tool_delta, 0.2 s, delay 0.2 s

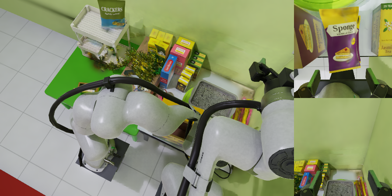R 379 498 305, 39 42 82, 90 0 -43, 91. L 294 1103 143, 6 98 18, 91 2 -42, 91. Camera 1239, 0 92 39, 100 0 0

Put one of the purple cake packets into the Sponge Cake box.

R500500500500500500500 L486506550498499498500
